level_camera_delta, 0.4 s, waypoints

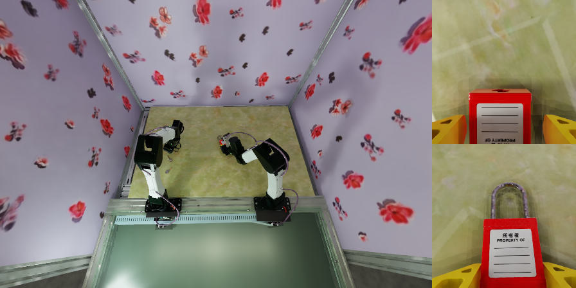R 59 958 540, -42 59 69, 85 0 52, 38. L -311 952 523, -40 91 14, 34 1 94, 52. Camera 973, 0 87 49, 100 0 0

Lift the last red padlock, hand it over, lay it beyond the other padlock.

R491462497499496499488 L517461494494498487520
